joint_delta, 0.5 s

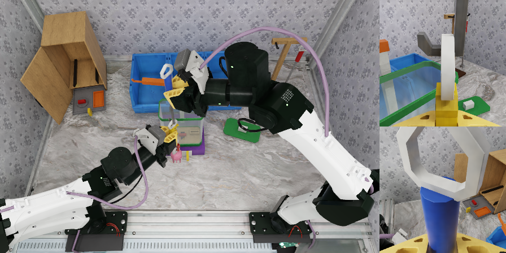R joints 49 81 104 -41 -26 -9, 203 39 471, 23 93 -27, 97 -23 2, 16. L joints -61 49 23 26 -16 0, 206 46 272, 73 -69 0, -69 -73 0, 11. Camera -153 -5 943, 49 0 -87, 0 -100 0

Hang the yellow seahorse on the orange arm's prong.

R500500500500500500484 L501498525502507504494
